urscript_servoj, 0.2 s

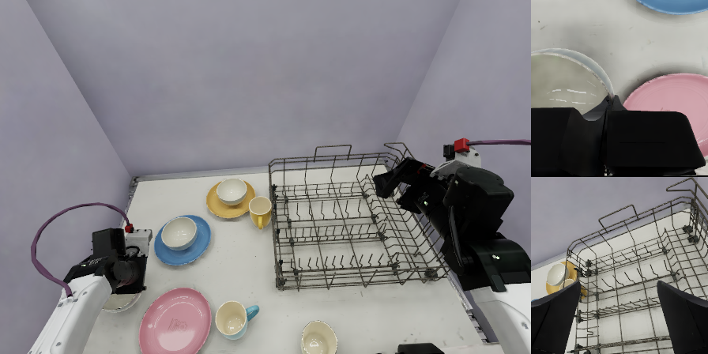R joints -2 55 67 -25 1 23, 325 -300 369, 97 -4 -23, -13 -92 -38, 88. L joints 13 71 47 -41 -1 15, 247 372 98, 42 10 -90, 0 -99 -12, 3. Camera -44 15 812, 69 -3 -73, -7 -100 -3
servoj([-0.0267, 0.9573, 1.1690, -0.4360, 0.0199, 0.4008]) # right
rq_move(0) # right
servoj([0.2340, 1.2410, 0.8209, -0.7163, -0.0094, 0.2651]) # left
rq_move(248) # left

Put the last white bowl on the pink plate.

servoj([0.1047, 1.1537, 0.8156, -0.8110, -0.0607, 0.1413]) # left
rq_move(255) # left
